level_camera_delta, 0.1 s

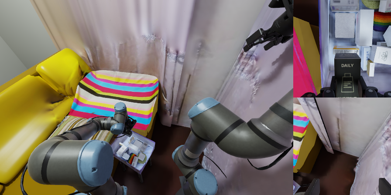R 457 247 524, -4 87 48, 100 0 8, 87. L -192 907 520, 0 100 -1, -47 -1 -88, 34. Camera 977, -2 71 71, 100 3 0

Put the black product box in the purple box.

R500500500500500500501 L559534467500501499499
